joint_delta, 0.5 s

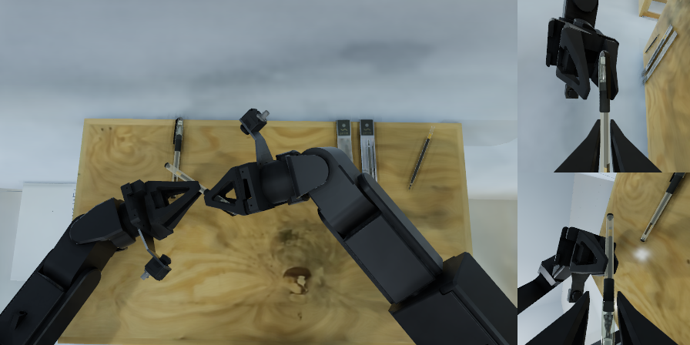R joints -42 25 51 -83 -105 -9 66, 436 -2 134, -16 86 -49, 28 -44 -85, 27. L joints 19 -24 -39 81 -45 6 37, 451 36 115, 43 -89 13, -15 -22 -96, 10. Camera 312 -73 826, 23 2 -97, 3 -100 -1

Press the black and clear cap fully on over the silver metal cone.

R495510496479491478502503 L496499504505500497488490
